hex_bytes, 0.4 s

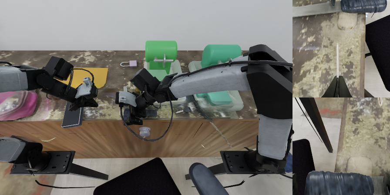R -88 492 266, -70 71 -11, -14 2 99, 97. L -225 466 296, 61 79 6, 10 0 -99, 1. Camera 535, 0 81 58, 100 0 0

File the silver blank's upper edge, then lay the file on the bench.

7AA7F685180D7EC816012800800800800800800FFF
